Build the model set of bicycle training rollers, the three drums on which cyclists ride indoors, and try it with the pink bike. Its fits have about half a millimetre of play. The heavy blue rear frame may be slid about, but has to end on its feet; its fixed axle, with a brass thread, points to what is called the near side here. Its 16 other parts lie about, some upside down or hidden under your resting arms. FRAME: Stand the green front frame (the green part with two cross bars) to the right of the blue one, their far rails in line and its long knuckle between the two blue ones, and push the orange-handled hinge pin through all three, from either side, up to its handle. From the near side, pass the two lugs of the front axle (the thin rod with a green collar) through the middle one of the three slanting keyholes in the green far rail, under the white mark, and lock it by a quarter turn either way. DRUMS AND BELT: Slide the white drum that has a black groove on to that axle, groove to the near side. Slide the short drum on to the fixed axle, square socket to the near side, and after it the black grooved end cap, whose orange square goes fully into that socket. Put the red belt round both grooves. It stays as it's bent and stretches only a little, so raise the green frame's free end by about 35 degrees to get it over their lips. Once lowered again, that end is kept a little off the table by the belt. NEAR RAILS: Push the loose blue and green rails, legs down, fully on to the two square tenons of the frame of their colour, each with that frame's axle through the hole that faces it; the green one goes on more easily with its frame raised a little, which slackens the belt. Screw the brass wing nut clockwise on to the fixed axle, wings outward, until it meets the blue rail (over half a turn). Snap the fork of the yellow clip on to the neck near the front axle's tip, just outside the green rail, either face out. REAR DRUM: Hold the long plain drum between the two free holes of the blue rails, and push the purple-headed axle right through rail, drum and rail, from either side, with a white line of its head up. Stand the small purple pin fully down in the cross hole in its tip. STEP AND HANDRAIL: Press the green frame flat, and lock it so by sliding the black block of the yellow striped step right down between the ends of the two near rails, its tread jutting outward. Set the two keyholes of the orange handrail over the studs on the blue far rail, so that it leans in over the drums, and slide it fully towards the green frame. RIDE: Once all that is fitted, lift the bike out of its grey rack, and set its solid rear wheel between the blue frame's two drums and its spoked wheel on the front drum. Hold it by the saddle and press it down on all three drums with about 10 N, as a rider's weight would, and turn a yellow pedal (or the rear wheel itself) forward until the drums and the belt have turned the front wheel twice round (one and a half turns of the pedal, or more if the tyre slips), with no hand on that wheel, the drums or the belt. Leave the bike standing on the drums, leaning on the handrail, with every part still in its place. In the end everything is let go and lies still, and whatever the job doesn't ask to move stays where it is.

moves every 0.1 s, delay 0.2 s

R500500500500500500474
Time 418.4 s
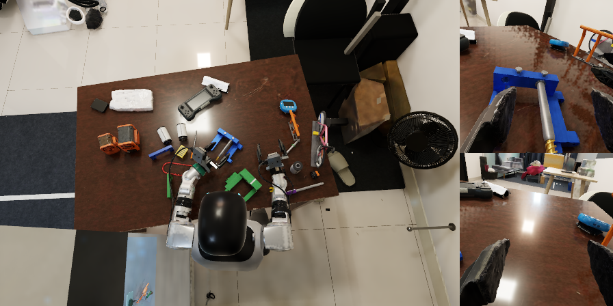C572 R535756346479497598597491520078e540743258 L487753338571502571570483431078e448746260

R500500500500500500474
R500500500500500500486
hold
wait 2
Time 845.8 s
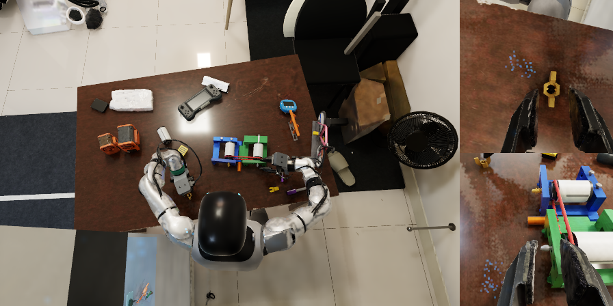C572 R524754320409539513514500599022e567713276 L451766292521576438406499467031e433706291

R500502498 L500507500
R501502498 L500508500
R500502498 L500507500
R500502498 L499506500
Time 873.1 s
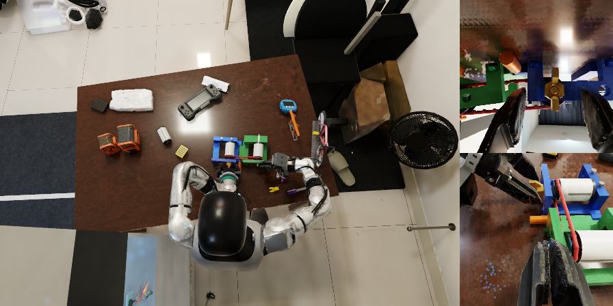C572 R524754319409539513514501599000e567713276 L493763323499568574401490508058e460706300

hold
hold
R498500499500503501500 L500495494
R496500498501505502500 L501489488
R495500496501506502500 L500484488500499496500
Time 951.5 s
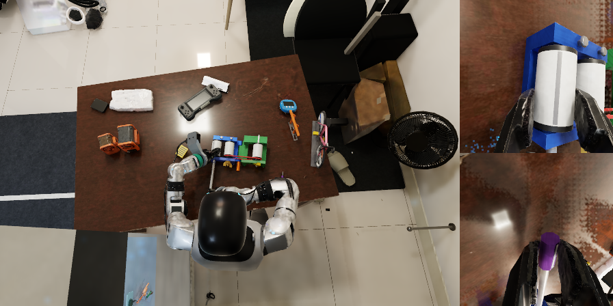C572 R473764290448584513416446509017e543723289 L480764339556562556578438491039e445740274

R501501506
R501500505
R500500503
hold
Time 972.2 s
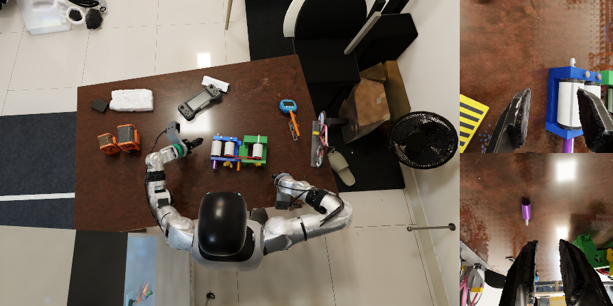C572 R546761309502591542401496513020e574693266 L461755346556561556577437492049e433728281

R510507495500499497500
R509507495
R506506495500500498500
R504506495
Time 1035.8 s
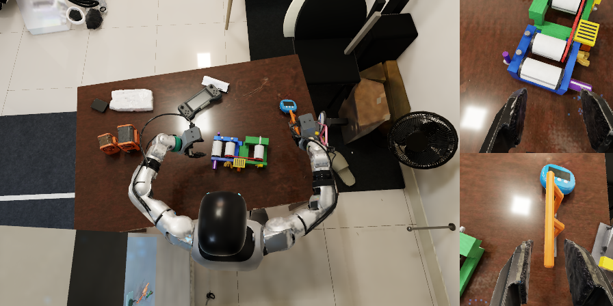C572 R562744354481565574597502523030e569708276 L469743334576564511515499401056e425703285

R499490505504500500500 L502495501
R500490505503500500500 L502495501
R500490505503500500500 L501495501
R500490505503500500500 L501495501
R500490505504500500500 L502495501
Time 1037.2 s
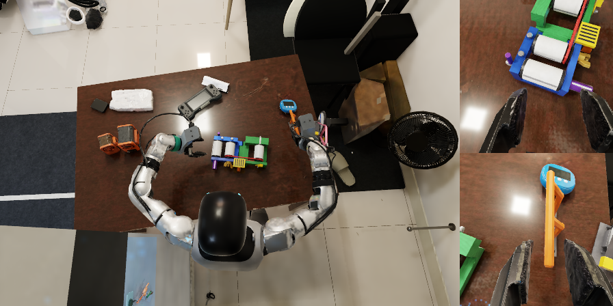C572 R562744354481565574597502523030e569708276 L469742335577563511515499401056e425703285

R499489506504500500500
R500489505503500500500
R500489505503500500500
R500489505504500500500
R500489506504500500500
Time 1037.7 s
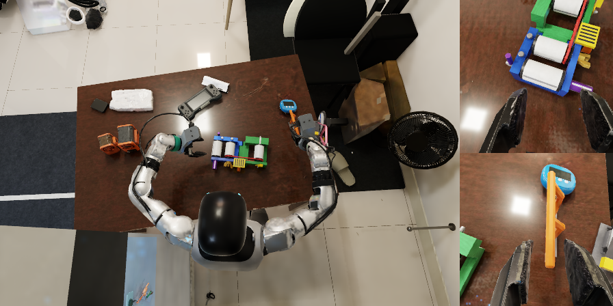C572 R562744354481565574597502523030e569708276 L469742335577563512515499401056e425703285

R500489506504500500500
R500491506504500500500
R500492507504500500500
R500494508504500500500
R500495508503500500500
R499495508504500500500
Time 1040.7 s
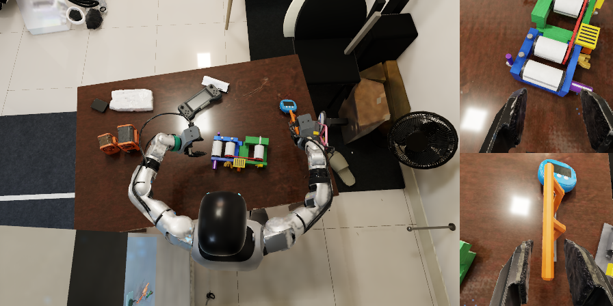C572 R562749356482565574597502522030e566711278 L469742335577563512516499401056e425703285

R499489506504500500500
R499489506504500500500
R499489506504499500500
R499489506503499500470
R499490506503500500470
R499490506503500500484
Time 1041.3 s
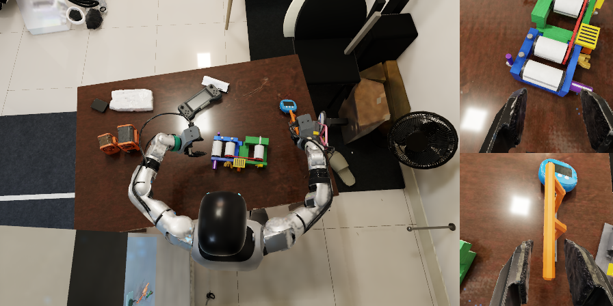C572 R562749356482564574597502522023e566711278 L469742335577563512516499401056e425703285

R498490505503500500491
R498490505503499500491
R498490505503499500491
R498491505503500500491
R499490505503500500491
R498490505504500500491
R498491505503499500491
R498490505503499500491
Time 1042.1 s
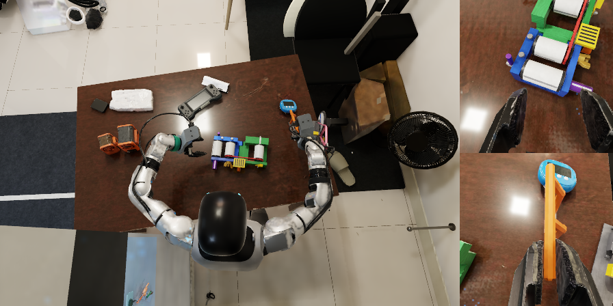C572 R562749356482564574598502522010e566711278 L469742335577563512516499401056e425703285

R499491505503500500491
R499490505503500500491
R499490505503500500491
R498490505503499500491
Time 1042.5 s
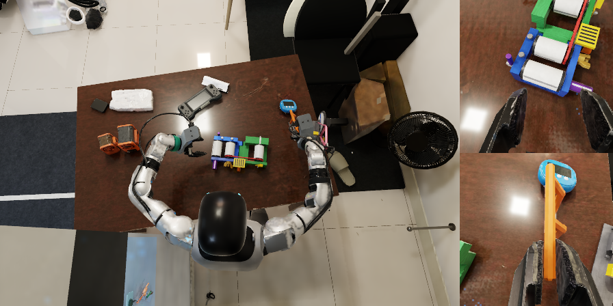C572 R562749356482564574598502522010e566711278 L469742335577563512516499401056e425703285

R498490505503499500491
R499490505503499500491
R499490505503500500491
R499490505503500500491
R499481505503500500491
R498471505503499500491
R498463505504499500491
R497458507505499501491
R494458505505498501491
R491459504504497501491
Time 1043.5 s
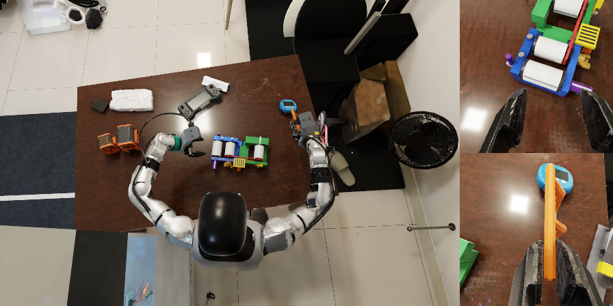C572 R563743356483566573597501523010e567708278 L469742335577563512516499401056e425703285

R482464502504492501491
R474469501504487501491
R469477499504484501491
R467482498503483500491
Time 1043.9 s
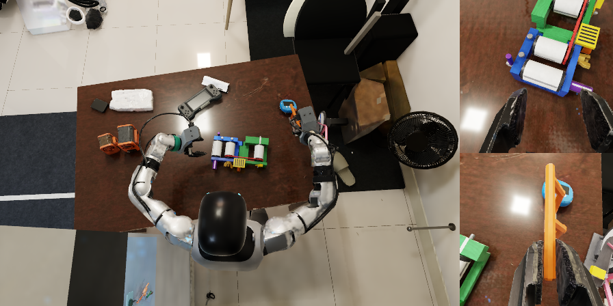C572 R559734356478565573596501528010e568704279 L469742335577563512516499401056e425703285

R466484498504482500491
R466484498504482499491
R464485498504481500491
R463484498504481500491
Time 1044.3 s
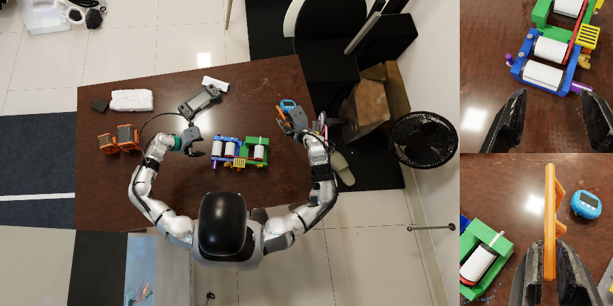C572 R547732353462566565588503548010e567702280 L469742335577563512516499401056e425703285

R464485498505481500491
R464485498505482500491
R464485498505482500491
R464484498504481500491
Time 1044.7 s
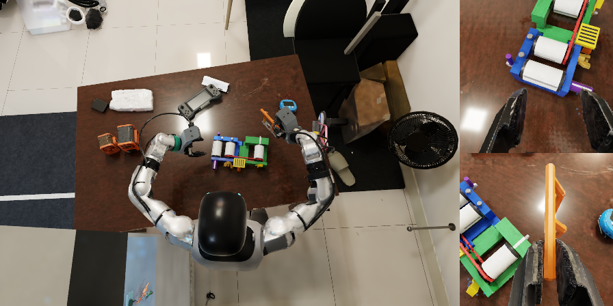C572 R535731351448565555575503566010e565702283 L469742335577563512516499401056e425703285

R464485498504481500491
R466486498504482500491
R467487497504482500491
R467486497504482500491
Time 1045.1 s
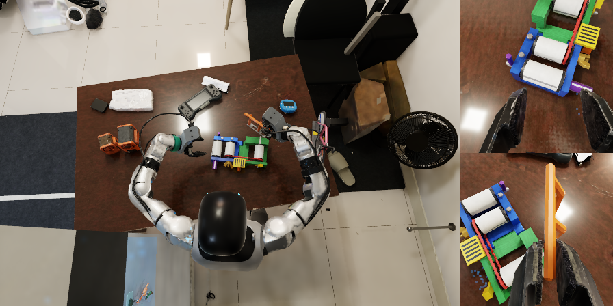C572 R524729350438565544561504579010e562701286 L469742335577563512516499401056e425703285

R466486497504482500491
R466486497504482500491
R467486497504482500491
R467487497504483501491
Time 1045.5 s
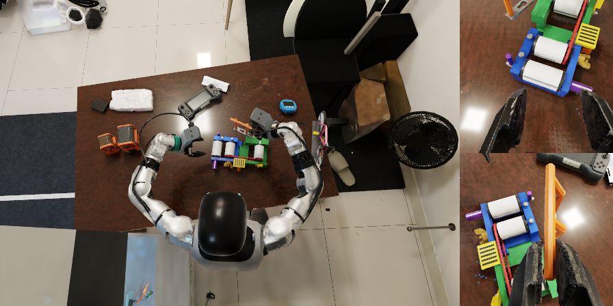C572 R512728347430565530542504591010e557701290 L469742335577563512516499401056e425703285

R470487498503484501491
R473487498503485500491
R478487499504488500491
R483490500504490500491
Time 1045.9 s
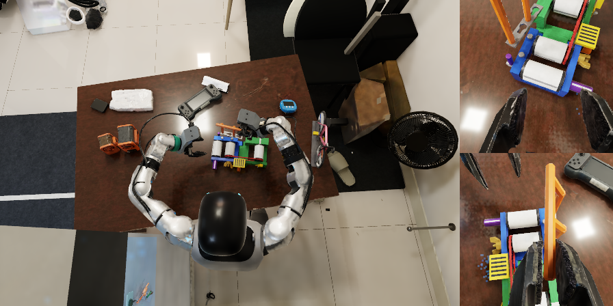C572 R500727345425565513521505598010e548700295 L469742335577563512516499401056e425703285

R485491500504492501491
R490491501504494501491
R494492502504497501491
R495492502504498501491
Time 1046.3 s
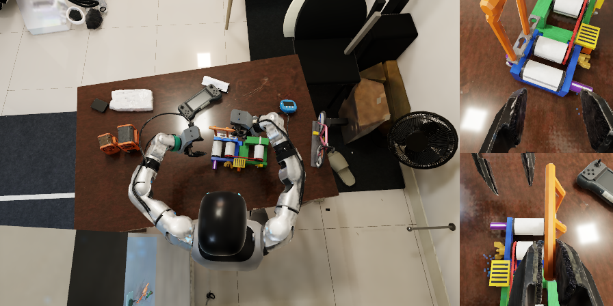C572 R495727344424565506512505599010e544699297 L469742335577563512516499401056e425703285

R495493502504498501491
R495495501504498501491
R495497501503498501491
R496498502503498501491
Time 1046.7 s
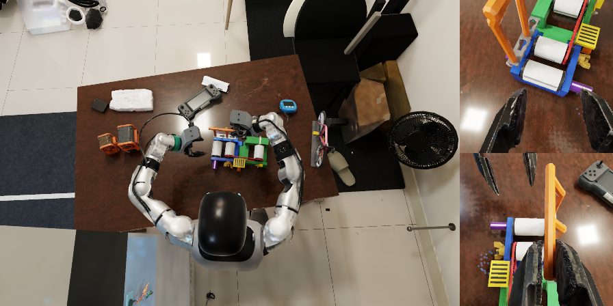C572 R495728344424565506512504599010e543699297 L469742335577563512516499401056e425703285

R496497502503499501491
R497498502503499501491
R496495501503499501491
R496493502504499501491
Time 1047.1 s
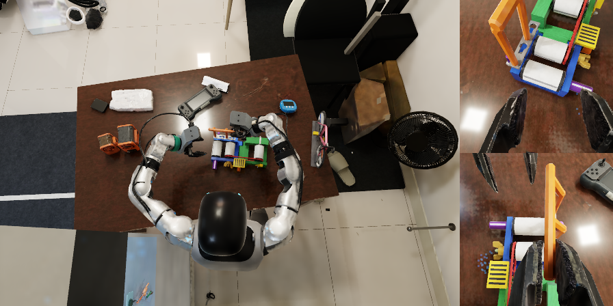C572 R495730344424565506511505599010e543700297 L469742335577563512516499401056e425703285

R496492502504498501491
R497491502503498501491
R497491502503499501491
R496491502503499500491
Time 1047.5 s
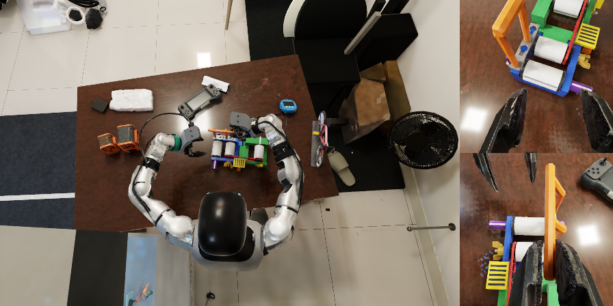C572 R495731344424565506511504599010e543701297 L469742335577563512516499401056e425703285

R495490501504498501491
R497491502503499501491
R496490502504498501491
R496490502503499501491
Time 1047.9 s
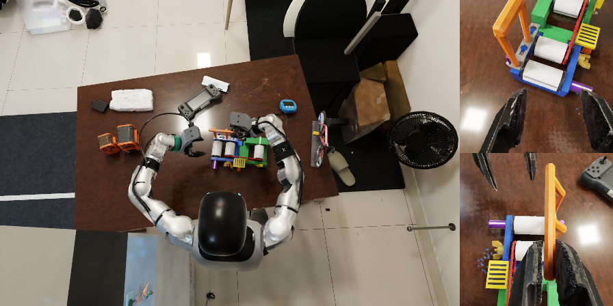C572 R495731344424565506511504599010e543701297 L469742335577563512516499401056e425703285

R496490502503499501491
R496490502503499501491
R496490502503498501491
R496490502504498501491
R496490503504499501491
R496489502504498501491
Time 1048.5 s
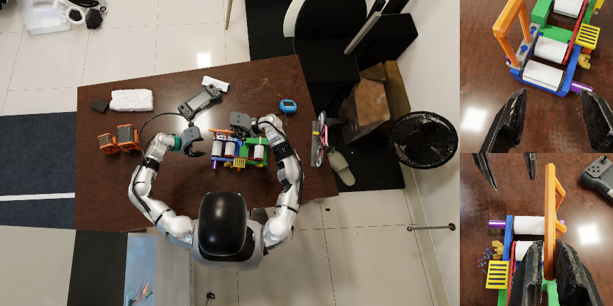C572 R495731344425565506512505599010e543701297 L469742335577563512516499401056e425703285

R496489502504499501491
R496490502504499501491
R493484504504498501491
R490479506503499501491
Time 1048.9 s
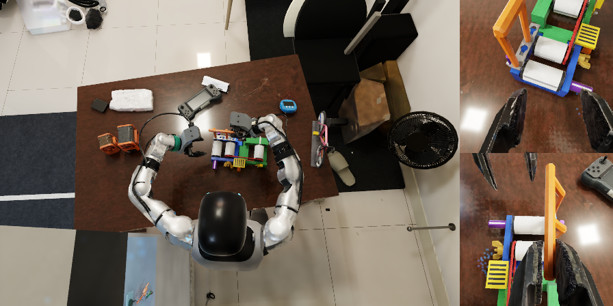C572 R495731344425565506511504599010e542701297 L469742335577563512516499401056e425703285

R493482506503499501491
R496489502503499501491
R498494501503499501491
R497495500504498501491
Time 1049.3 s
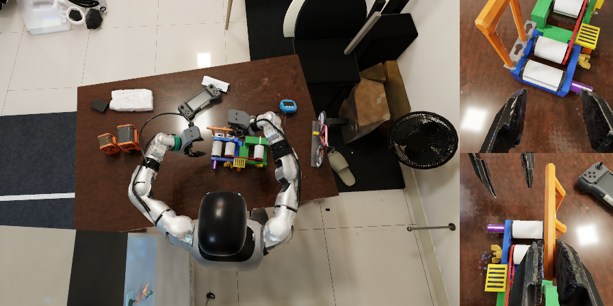C572 R494728345425565506512504599010e541699298 L469742335577563512516499401056e425703285

R498495501504499501491
R498495501504499501491
R498495501503499501491
R498495501503499501491
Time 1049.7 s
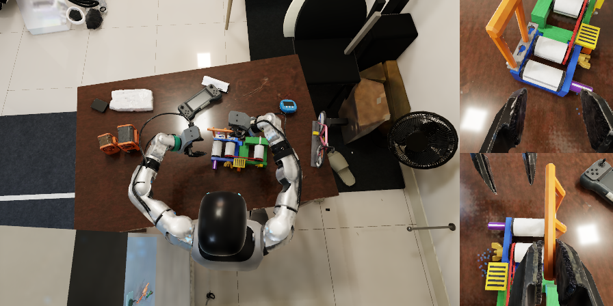C572 R494730345425566506511504599010e542700298 L469742335577563512516499401056e425703285

R498495501503499501491
R498495501504498501491
R498494501504498501491
R498492502504499501491
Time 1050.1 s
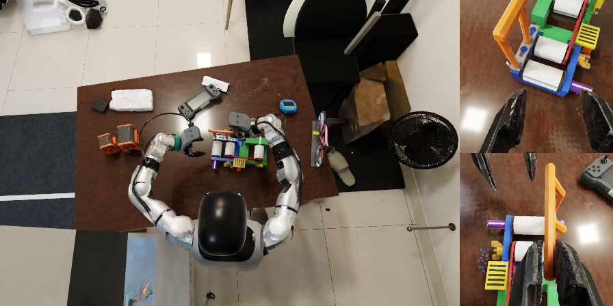C572 R495732344425566506511504599010e542701297 L469742335577563512516499401056e425703285

R497491502503499501491
R497491502503499501491
R497492502503499501491
R496491502503499501491
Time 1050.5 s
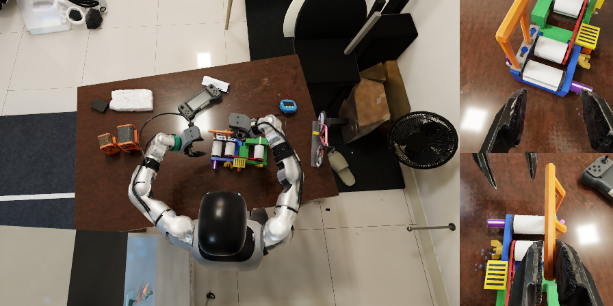C572 R495732344425566506511503599010e543702297 L469742335577563512516499401056e425703285

R496491502503499501491
R497491502503499501491
R496491502503499501491
R496491502503499502491
R496491502503499501491
R496491502503498501491
R496490502503498501491
R496490502504499501491
R495489502504498501491
R495489501504498502491
R497490502503499502491
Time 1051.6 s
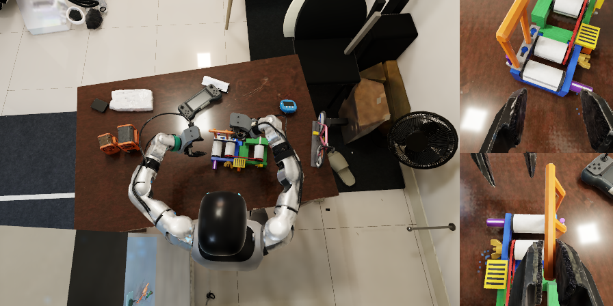C572 R495732344425566506511504599010e543702297 L469742335577563512516499401056e425703285

R496489502504499502491
R496490502503499502491
R496490502503499502491
R496490502503499502491
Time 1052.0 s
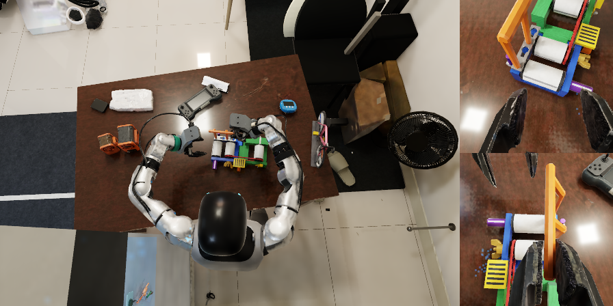C572 R495733344425566506511503599010e543702297 L469742335577563512516499401056e425703285

R495490503504499502491
R494490503504499502491
R493490503505498502491
R493490503506498503491
R493491503506498503491
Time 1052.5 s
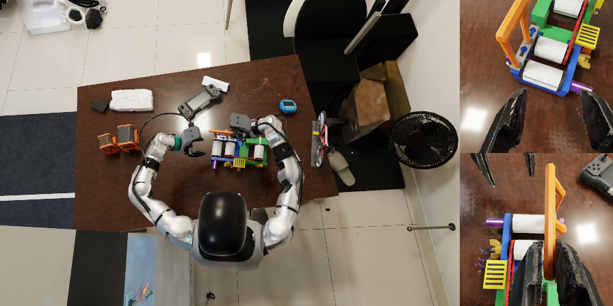C572 R495733344425566507511503599010e543702297 L469742335577563512516499401056e425703285

R494491503505498502491
R495490504504499502491
R495491504504499502491
R495490503504498502491
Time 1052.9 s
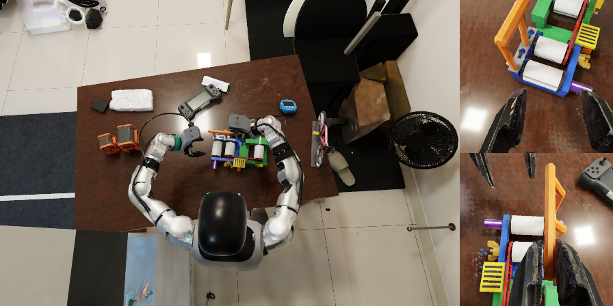C572 R494733344424565508511501599010e543703297 L469742335577563512516499401056e425703285

R494490502504498502491
R495490502503499502491
R495489502503499502491
R495490502503499502491
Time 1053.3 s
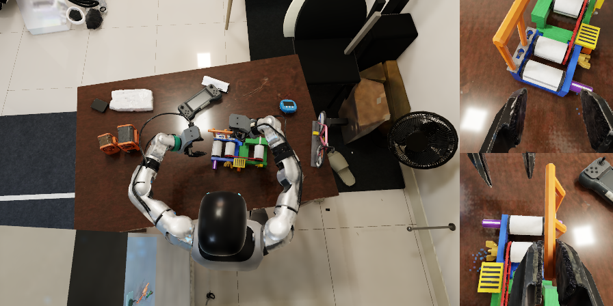C572 R494733345424565508511500599010e543703297 L469742335577563512516499401056e425703285

R495490502503499501491
R495490502503498501491
R495490502503498502491
R495489502504498502491
R495488502504498502491
R495488502504499501491
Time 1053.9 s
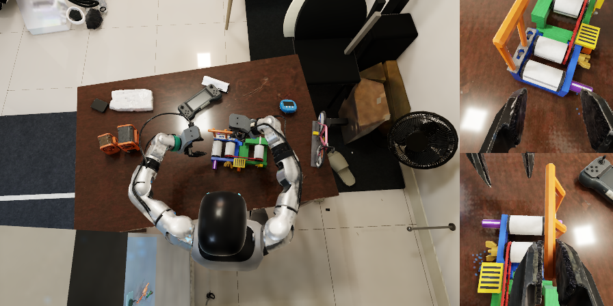C572 R494734345424565508511501599010e543703297 L469742335577563512516499401056e425703285

R496489502503499501491
R495489502503499502491
R496489503503499502491
R495489502504499502491
